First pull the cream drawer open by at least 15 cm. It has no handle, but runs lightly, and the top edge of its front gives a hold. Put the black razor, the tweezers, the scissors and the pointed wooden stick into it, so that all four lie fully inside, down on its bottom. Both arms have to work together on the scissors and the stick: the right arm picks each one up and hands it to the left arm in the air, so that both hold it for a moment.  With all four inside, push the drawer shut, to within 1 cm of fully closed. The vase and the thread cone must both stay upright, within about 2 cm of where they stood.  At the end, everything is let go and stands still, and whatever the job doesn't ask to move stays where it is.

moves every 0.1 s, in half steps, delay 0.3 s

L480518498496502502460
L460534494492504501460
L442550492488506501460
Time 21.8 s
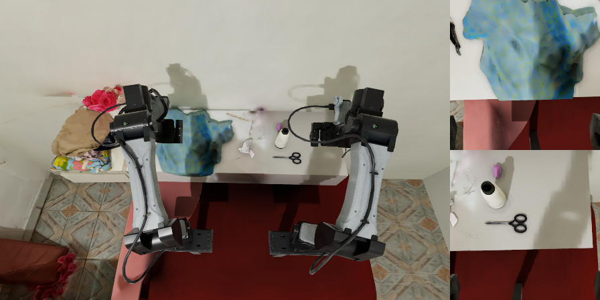C563 R576660341500588547600502496098 L449660346502588548600500496098

L440554496490512501460
L440556498490516501460
L462536500494516501473
L462534500494516501489
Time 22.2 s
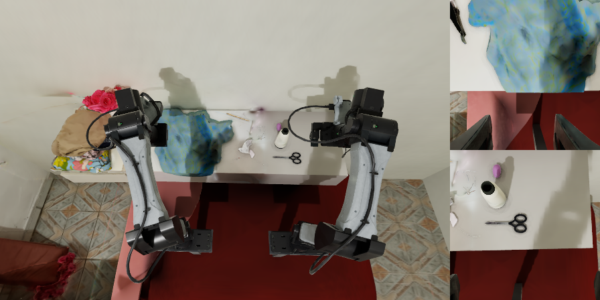C563 R576660341500588547600502496098 L442666344501591542600500498036

L454538500494516501500
L440552496492514501500
L458542500494512501500
L458540498494514501500
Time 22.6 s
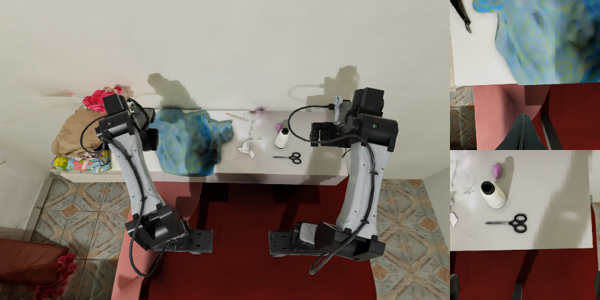C563 R576660341500588547600502496098 L432675342501594535600501494000

L450542499494514501500
L436554496490512501500
L456542498492512499500
L454540496492512501500
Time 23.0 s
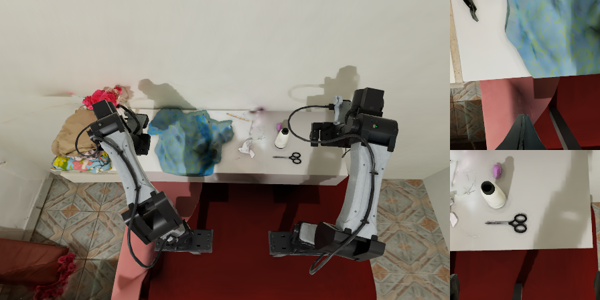C563 R576660341500588547600502496098 L425681342502595530600501491000

L446542495494512503500
L432554493489512505500
L450544493490510503500
L449544491490512503500
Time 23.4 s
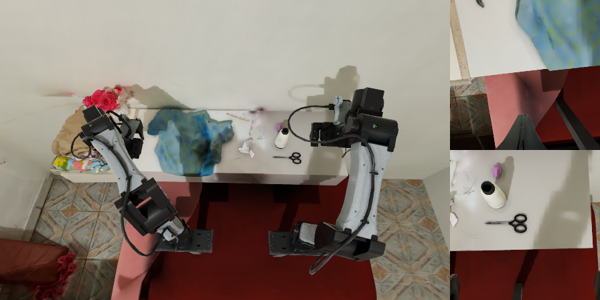C563 R576660341500588547600502496098 L417689341503597524599500487000

L440546492489510505500
L429554491487510505500
L444538495491510505500
L440532496493510507500
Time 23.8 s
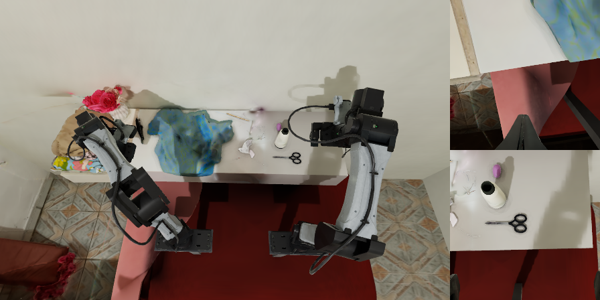C563 R576660341500588547600502496098 L409697340504598518599499483000

L432532499495510510500
L420544500491510509500
L436530502493508509500
L443528505495510510500
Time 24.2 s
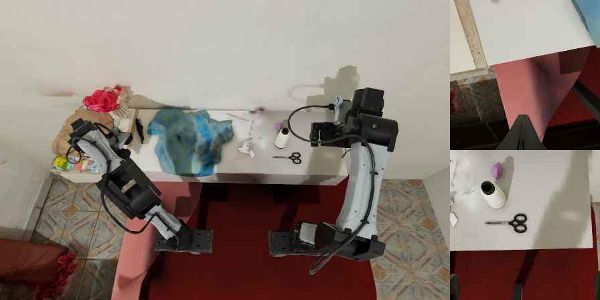C563 R576660341500588547600502496098 L400707337505599510598497480000

L447526509497510510500
L445532509495508510500
L451532505495506508500
L455522506497506510500
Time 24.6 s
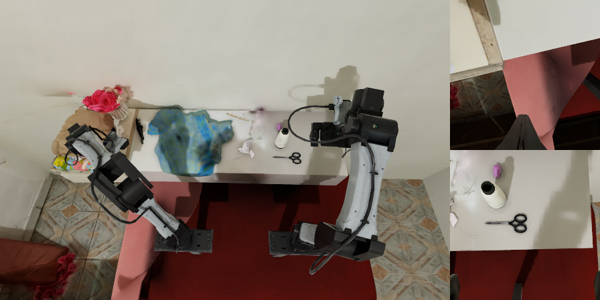C563 R576660341500588547600502496098 L394714337505600504597496476000

L461506508499504508500
L465502509501502508500
L469504509501502508500
L471508509501502506500
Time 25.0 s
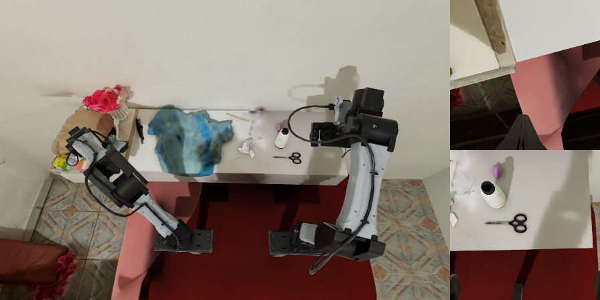C563 R576660341500588547600502496098 L390721336504600499596496474000

L473510507499502506500
L473512509499502506500
L471510509499502506500
L473506511501502506500
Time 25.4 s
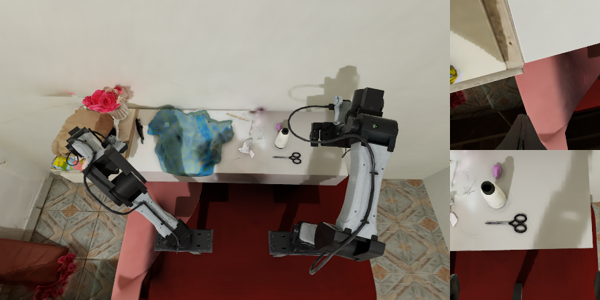C563 R576660341500588547600502496098 L388723337503600498596496473000

L475498512503502506500
L475492512503502506500
L477492512505502507500
L477492510503502506500
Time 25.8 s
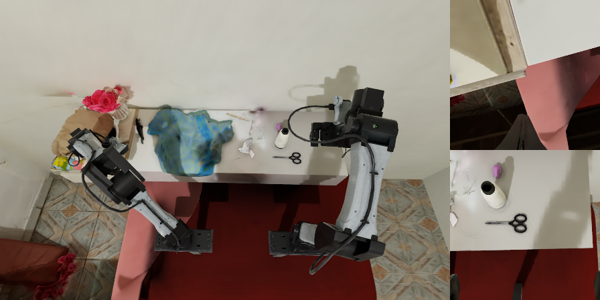C563 R576660341500588547600502496098 L388726337503600496596496472000

L479492510503500506500
L481494506
L488496503
L494500501
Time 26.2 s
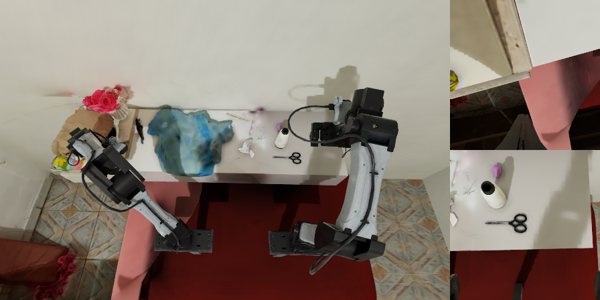C563 R576660341500588547600502496098 L386726338502600497596498471000

hold
hold
hold
hold
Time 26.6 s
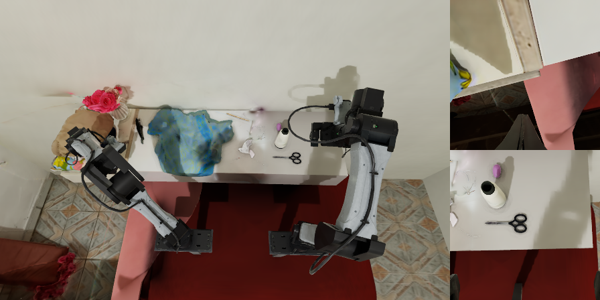C563 R576660341500588547600502496098 L385725338500600497596499472000

L502516504
L503532508
L508542505
L518546498497500494500
L523546492495500493500
L527544489495502491500
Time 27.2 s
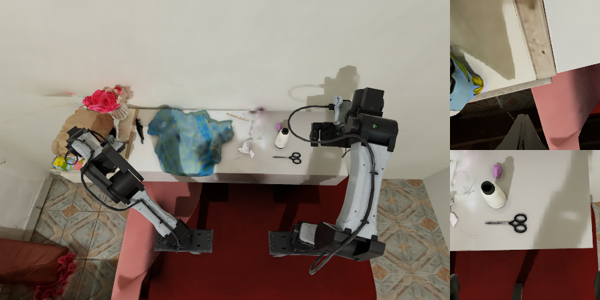C563 R576660341500588547600502496098 L382727340497600500596503472000

L527536489493500491500
L527532489495500491500
L525532490495500493500
L525532490495500493500
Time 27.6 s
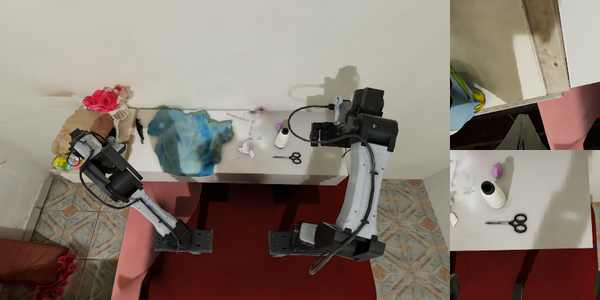C563 R576660341500588547600502496098 L381731341497600500596503472000

L527534491495500491500
L527536491493500491500
L527534491495500491500
L527528491495500493500
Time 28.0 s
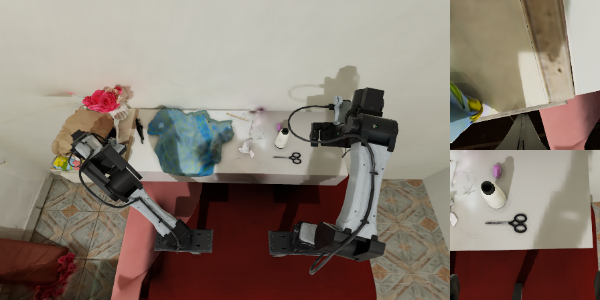C563 R576660341500588547600502496098 L381734341497600500596503472000

L527522491495500493500
L527520493495500491500
L529520493497500492500
L527518493497500492500
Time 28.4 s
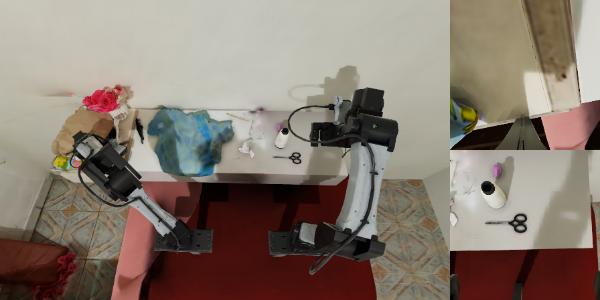C563 R576660341500588547600502496098 L381736341497600499596503472000

L529518493497500492500
L524512496499500494500
L520508500
L520510500
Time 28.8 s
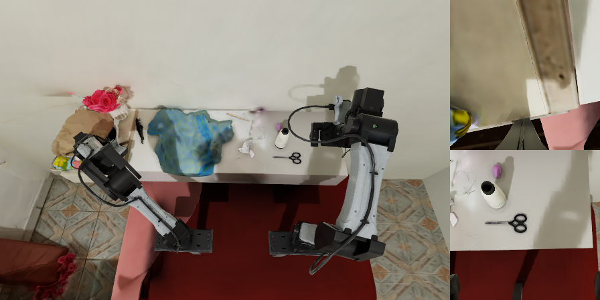C563 R576661341500588547600502496098 L382737340498600498596502472000

L520508500
L520508500
L520510500
L520508500
L520510500
L520510500
L520508500
L520508500
L518518498494500495500
L518528496490500497500
L519534488492500497500
L518540480492500495500
L520540464495500493500
L519540450493500491500
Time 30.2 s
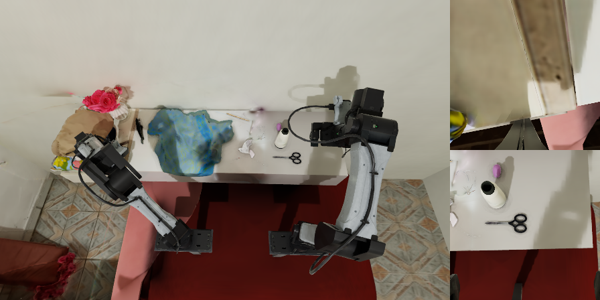C563 R576661341500588547600502496098 L382737340497600497596502472000

L519540428491500489500
L519540405489500487500
L519538383487500487500
L521534371485502487500
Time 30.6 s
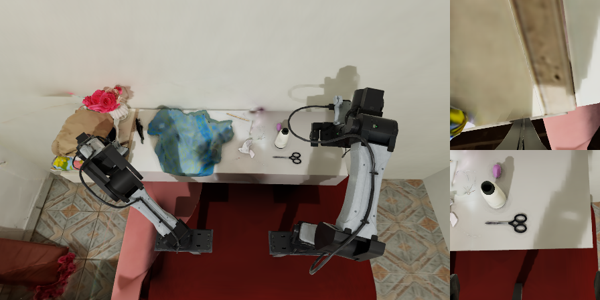C563 R576661341500588547600502496098 L382737339493600501596507471000

L520534397483502488500
L520534397485504489500
L520534395487504491500
L520534401487504489500
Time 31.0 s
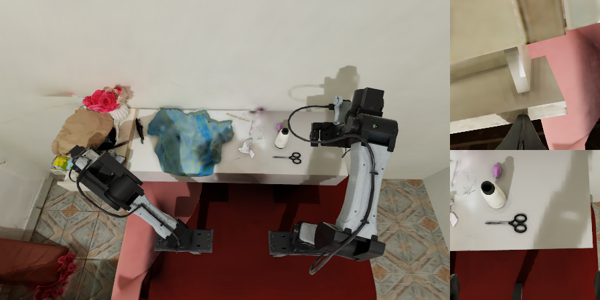C563 R576661341500588547600502496098 L382737327495600502596506473000

L521534391483502488500
L519534387485504489500
L520534397485504490500
L521534391485504490500
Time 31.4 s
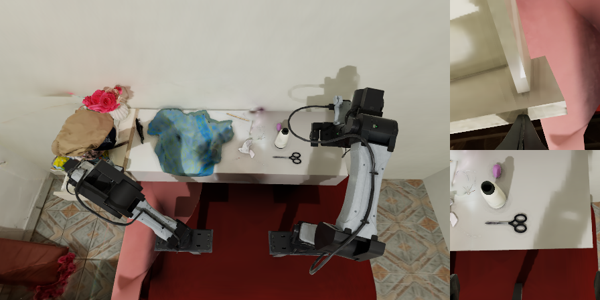C563 R576661341500588547600502496098 L381737317495600502596505473000

L521534389485504490500
L519534403485504490500
L520534399485504490500
L520534395485504490500
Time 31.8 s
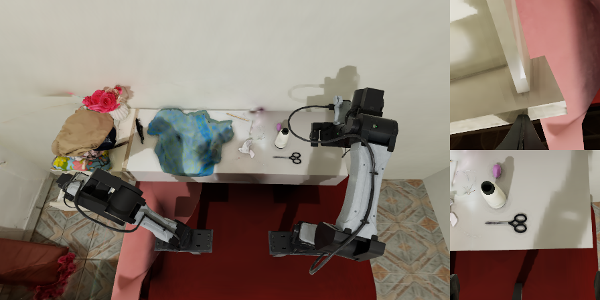C563 R576661341500588547600502496098 L381737305495600502596505473000

L520534395487504491500
L520534399485504490500
L520534420485504490500
L520534436487504491500
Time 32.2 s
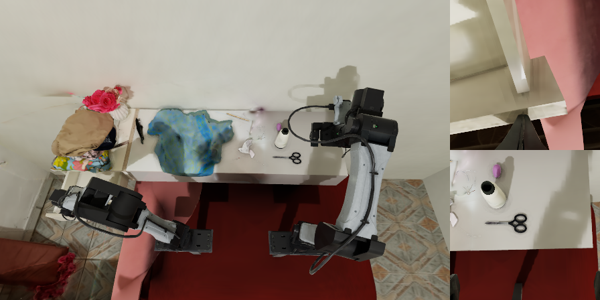C563 R576661341500588547600502496098 L381737294495600502596505473000

L520528458487504491500
L521520474487502491500
L521506492489502491500
L522490506489500491500
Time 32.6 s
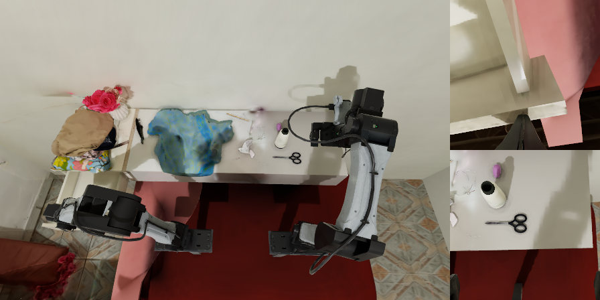C563 R576661341500588547600502496098 L381737286496600501596505472000

L515460515499494492500
L505432527511486493500
L479412554522478502540
L468402581531472507540
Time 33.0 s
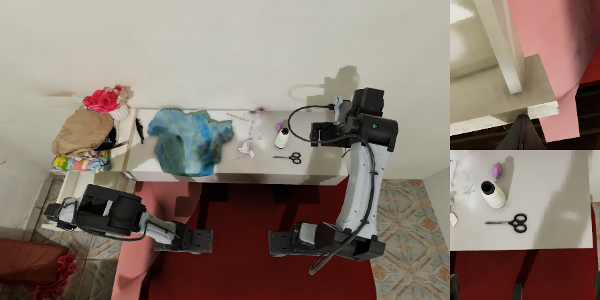C563 R576661341500588547600502496098 L385737286502600497596497471000

L473408592533472509536
L477416590533474509515
L484436561523480508507
L486450537517486508500
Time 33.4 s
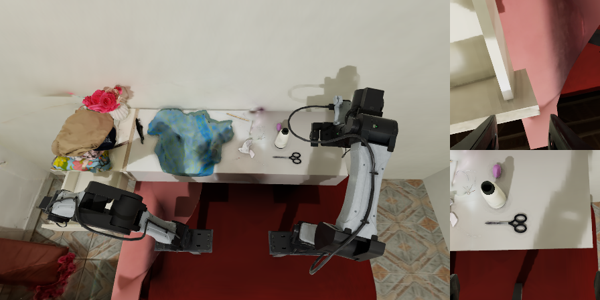C563 R576661341500588547600502496098 L385729292507600504598494479043

L488458519511492507500
L487460515509496509500
L483460512507496511500
L483462510507498511500
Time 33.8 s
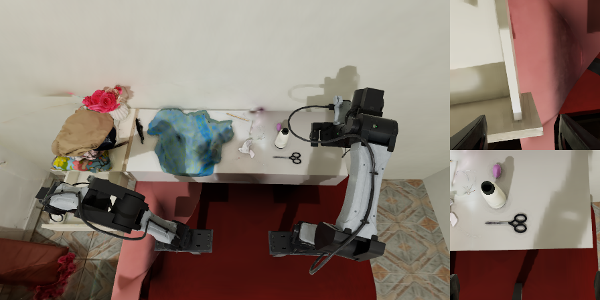C563 R576661341500588547600502496098 L384724300507599514599495487053

L487466509505498511500
L493480505503500506500
L498492502
hold
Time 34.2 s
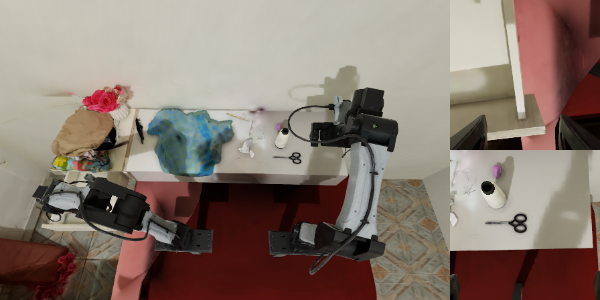C563 R576661341500588547600502496098 L383721301504599516599498489053

hold
hold
L509500527504496500486
L517496552506492501486
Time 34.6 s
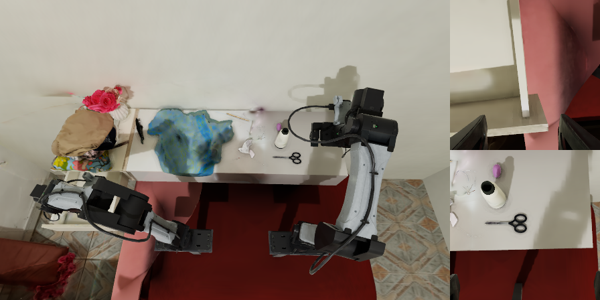C563 R576661341500588547600502496098 L382719302502598517599500489053

L527494573510488499493
L528496579512482499500
L533500578512478497500
L531508551509482495500
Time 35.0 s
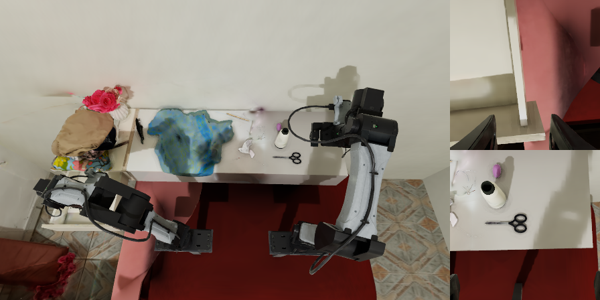C563 R576661341500588547600502496098 L384718307502598519599500489040

L536512548507480493500
L537512556509480493500
L541510570511480495500
L535512550507482493500
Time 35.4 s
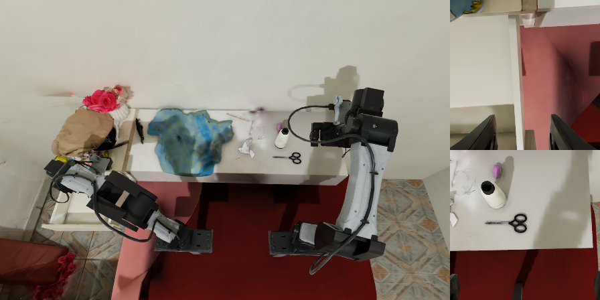C563 R576661341500588547600502496098 L386716320498597526600504495040

L534512545507480493500
L531512553507480495500
L538512566509480495500
L532514545505482492500
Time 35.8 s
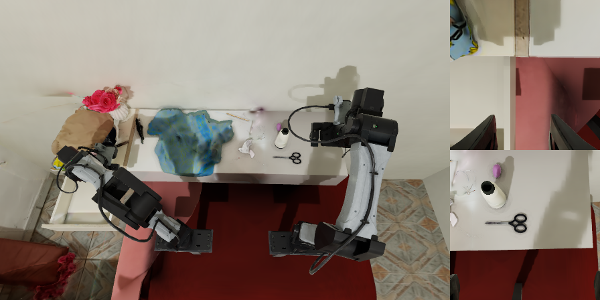C563 R576661341500588547600502496098 L390714332496595531600504501040

L530514543505480492500
L527514551505480494500
L532514567506480497500
L522516544502482496500
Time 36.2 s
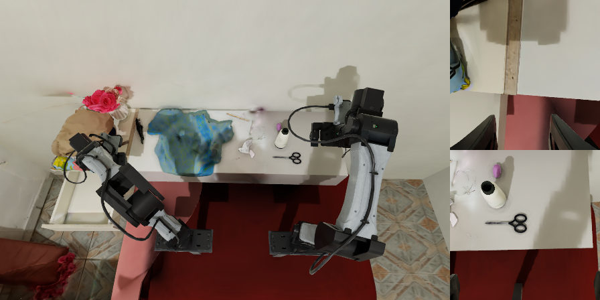C563 R576661341500588547600502496098 L394713343494593537600504507040

L516518544500478496500
L511518553502476498500
L515518572504476498500
L505520553500480498500
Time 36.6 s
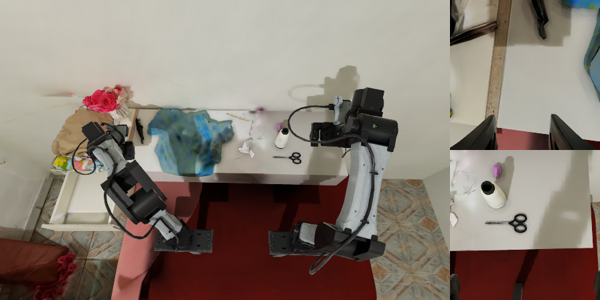C563 R576661341500588547600502496098 L400711355493590543599501514040

L498530546500478500500
L490536543502478502500
L494540546502480502500
L495540536500482500500
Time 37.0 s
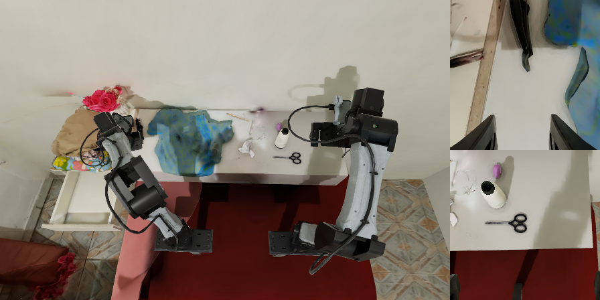C563 R576661341500588547600502496098 L404711366491588547598500521040

L491536527498484502500
L486538519498486502500
L483538512498488504500
L481542506496488504500
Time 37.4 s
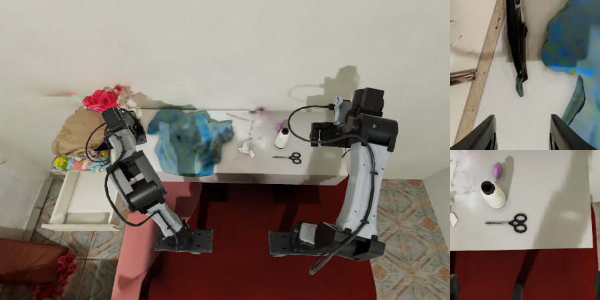C563 R576661341500588547600502496098 L406714373488586550597498526040

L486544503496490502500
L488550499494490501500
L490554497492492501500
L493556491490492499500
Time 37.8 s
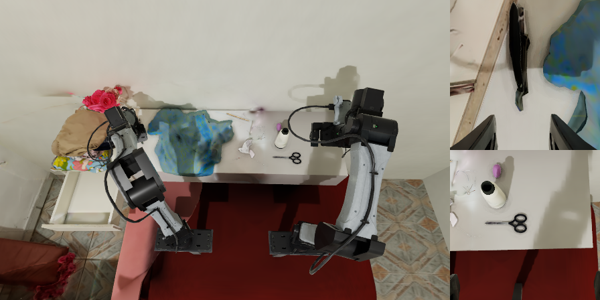C563 R576661341500588547600502496098 L404715376485584552595498530040

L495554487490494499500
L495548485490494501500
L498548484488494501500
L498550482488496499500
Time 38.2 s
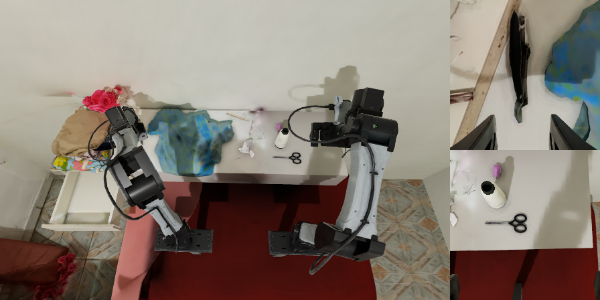C563 R576661341500588547600502496098 L404716378484583554595498531040

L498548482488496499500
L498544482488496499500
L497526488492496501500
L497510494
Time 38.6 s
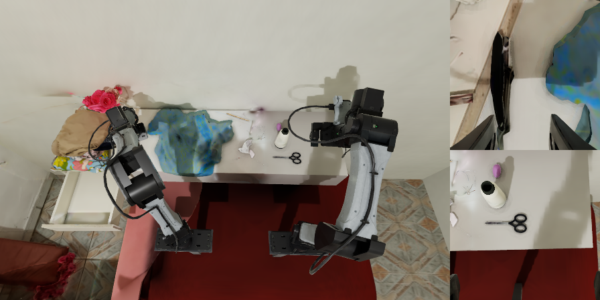C563 R576661341500588547600502496098 L404718378484584553595498532040

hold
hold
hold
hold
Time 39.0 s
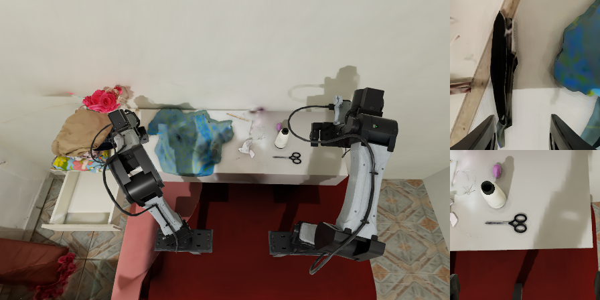C563 R576661341500588547600502496098 L403722376483585549594500534040

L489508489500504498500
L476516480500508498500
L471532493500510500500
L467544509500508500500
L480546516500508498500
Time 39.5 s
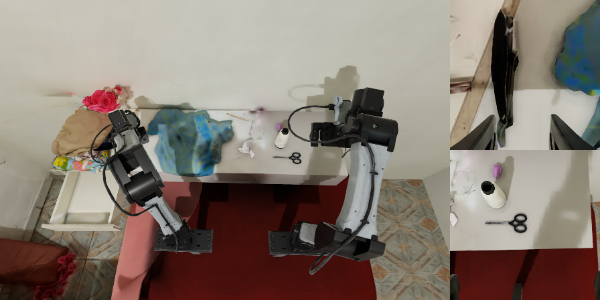C563 R576661341500588547600502496098 L403722376483585549594500534040

L488532519502508498500
L486514519506506501500
L486512517506506501500
L489506513504506500500
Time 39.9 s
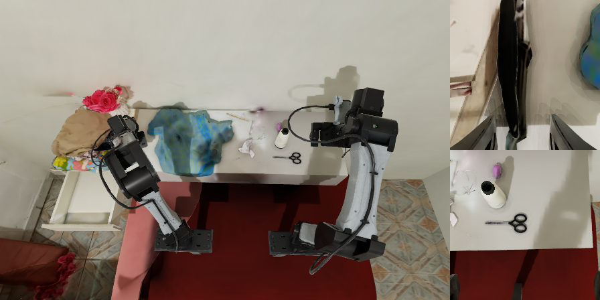C563 R576661341500588547600502496098 L400731376484587547595500532040

L491500509
L491498507
L491498507
L491498507502504498494
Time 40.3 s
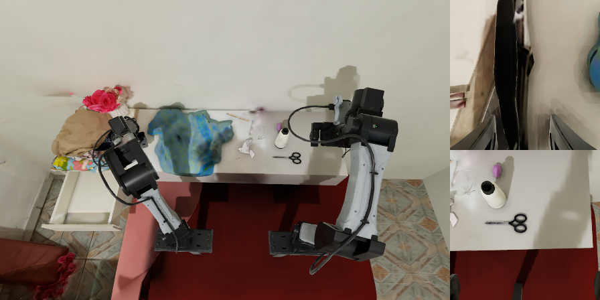C563 R576661341500588547600502496098 L399733377484586549595500531040

L493498505502502498494
L496498504502502498488
L498498502502502500488
L500498502500502500488
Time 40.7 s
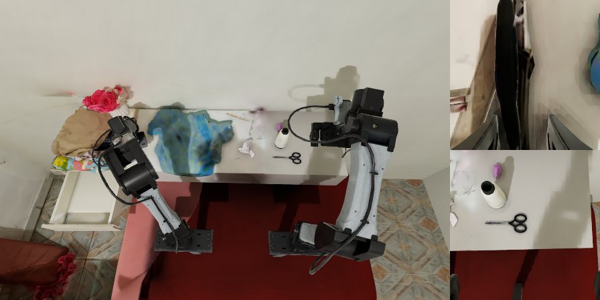C563 R576661341500588547600502496098 L398733378484586549595500530035

L504498502500500500488
L502498502500500500488
L502498502500500500488
L502498502500500500494
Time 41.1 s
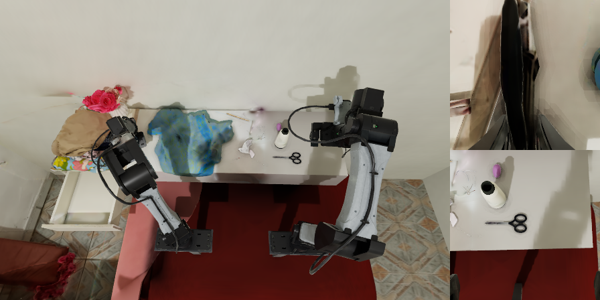C563 R576661341500588547600502496098 L398733378485585550596500530022

L502498502500500500494
L502482500500500500494
L500468500500500500504
L503452488
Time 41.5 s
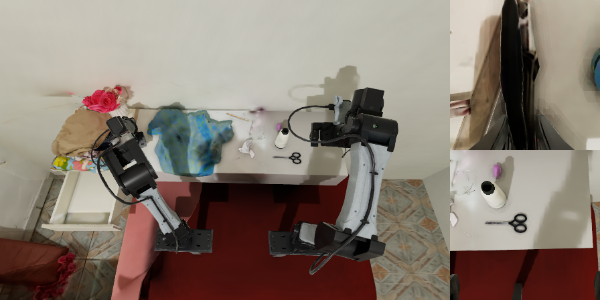C563 R576661341500588547600502496098 L398733378485585550596500530022

L504436478
L509422469506500505500
L506410462509498507500
L503430466509498507500
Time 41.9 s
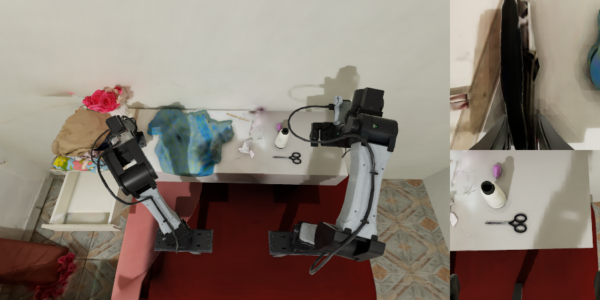C563 R576661341500588547600502496098 L399733377487587547596498529022

L498458476506498505500
L500480482
L502486482
L500484484
